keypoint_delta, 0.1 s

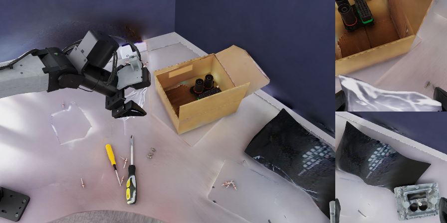R 414 512 182, 15 89 43, 95 -1 -31, 98. L -71 663 398, 70 72 4, 8 -3 -100, 83. Camera 811, 0 88 48, 100 0 0

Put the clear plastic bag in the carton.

R500500500 L515487501514487511516481502
